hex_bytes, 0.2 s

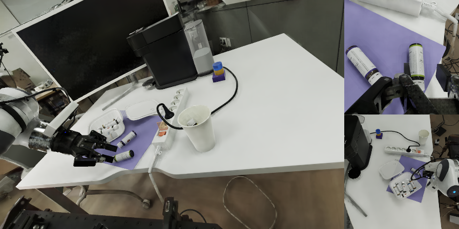R -339 314 394, 71 71 1, 2 -1 -100, 43. Camera 357, -21 52 83, 93 38 0

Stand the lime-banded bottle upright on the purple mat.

7F07FE81B800800800823
